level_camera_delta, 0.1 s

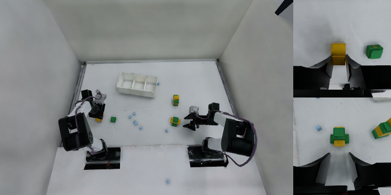R 238 918 362, -88 43 22, 25 1 97, 50. L -330 932 408, 6 95 30, 98 0 -21, 32. Camera 961, -1 86 51, 100 1 0

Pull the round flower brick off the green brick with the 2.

R499500499500500500501 L500502497499499501468
